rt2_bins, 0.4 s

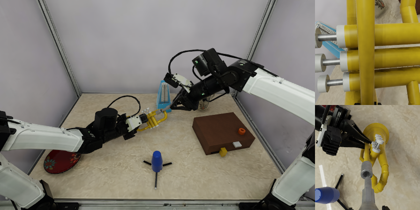R 272 -59 294, 22 69 -69, 95 -32 -2, 27. L 312 87 160, 70 -64 -32, -66 -40 -63, 10. Camera -170 7 659, 77 0 -64, 0 -100 0

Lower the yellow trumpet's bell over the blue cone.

0 128 128 127 128 128 128 255 128 128 128 128 128 128 255
